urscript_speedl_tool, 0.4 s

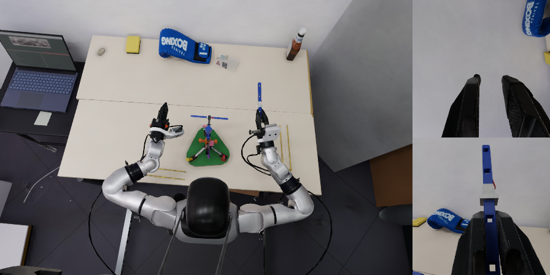R 204 766 369, -17 -19 97, 98 4 18, 10. L -146 796 403, 15 1 99, -36 93 5, 20. Camera 1079, 1 94 33, 100 -1 0

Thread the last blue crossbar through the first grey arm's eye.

speedl(in_tool([0.057, -0.032, -0.019, 0.33, 0.20, -0.27]), a=5) # right
rq_move(255) # right
speedl(in_tool([-0.001, -0.041, -0.010, 0.49, -0.11, 0.49]), a=5) # left
rq_move(193) # left
